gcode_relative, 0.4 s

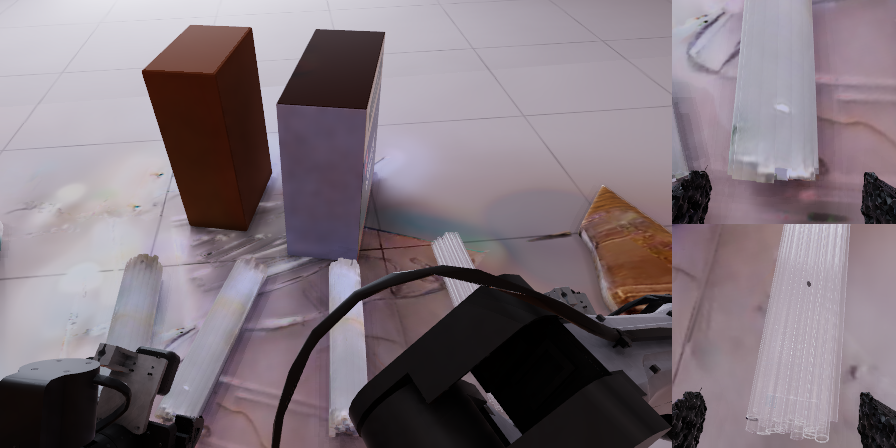R 126 -290 67, 66 15 -73, -2 -98 -22, 77. L 198 119 59, 60 -36 -72, -51 -86 1, 73. Camera -99 -4 585, 71 -20 -67, -29 -96 -2

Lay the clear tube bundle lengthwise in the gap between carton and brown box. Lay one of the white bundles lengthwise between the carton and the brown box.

T1 G91 G1 X10.9 Y5.2 Z-25.7 A0.6 B-2.4 C-0.3 S75.5
T2 G91 G1 X15.1 Y-8.6 Z-25.3 A-1.3 B-1.9 C0.2 S72.6
